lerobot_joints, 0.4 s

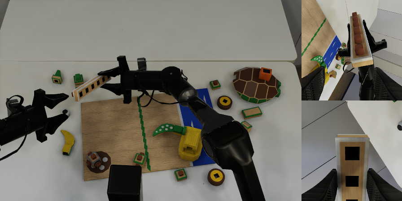R joints 30 139 -117 83 45 23, 455 149 197, 20 94 -29, -55 -14 -83, 31. L joints 19 63 -39 -75 55 -4, 302 234 265, 71 -58 -40, 44 -8 89, 55. Camera -239 -34 1082, 58 3 -82, 6 -100 0
{"right_j1.pos": 30.3, "right_j2.pos": 138.8, "right_j3.pos": -116.7, "right_j4.pos": 82.9, "right_j5.pos": 45.0, "right_j6.pos": 23.1, "right_grip.pos": 31, "left_j1.pos": 19.2, "left_j2.pos": 63.1, "left_j3.pos": -39.3, "left_j4.pos": -75.0, "left_j5.pos": 54.7, "left_j6.pos": -4.1, "left_grip.pos": 55}

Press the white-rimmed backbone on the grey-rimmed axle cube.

{"right_j1.pos": 30.9, "right_j2.pos": 139.6, "right_j3.pos": -117.2, "right_j4.pos": 84.9, "right_j5.pos": 46.5, "right_j6.pos": 22.5, "right_grip.pos": 0, "left_j1.pos": 21.7, "left_j2.pos": 76.6, "left_j3.pos": -45.5, "left_j4.pos": -80.7, "left_j5.pos": 65.5, "left_j6.pos": -5.0, "left_grip.pos": 56}
